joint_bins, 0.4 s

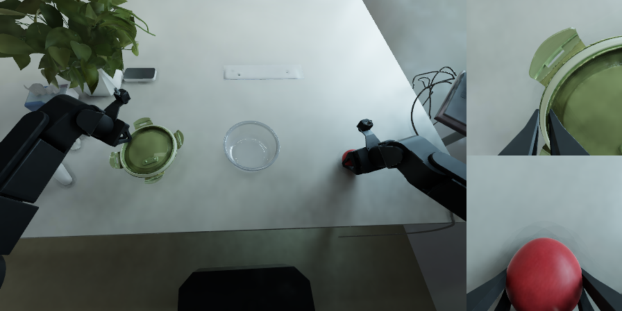R joints -80 57 92 -90 -88 -19 62, 618 -333 21, 27 8 -96, 26 -97 0, 60. L joints 84 -47 -87 59 88 -18 -73, 698 354 76, 21 -15 -97, -50 -87 2, 10. Torso joints 160. Base. Camera 389 65 576, 43 -4 -90, -5 -100 2

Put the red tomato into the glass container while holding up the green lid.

124 128 126 127 128 127 141 146 128 126 131 131 131 130 135 0 128 128 128 128
